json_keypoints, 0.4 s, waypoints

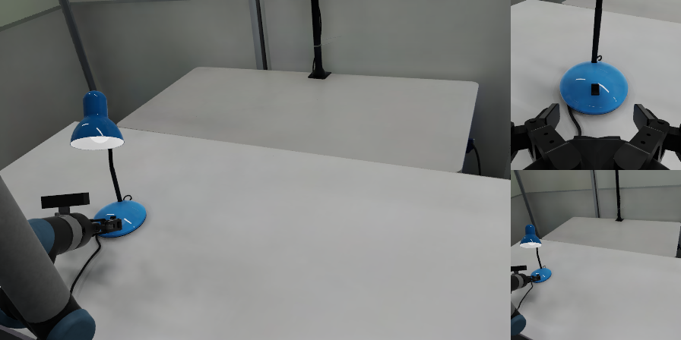R 473 203 82, 71 42 -57, 50 -86 0, 85. Camera 18 -619 727, 67 50 -55, 52 -84 -13
{"arm": {"points": [388.1, 152.8, 150.4, 446.7, 247.8, 82.1, 499.6, 157.5, 81.9]}}

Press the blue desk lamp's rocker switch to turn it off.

{"done": true}
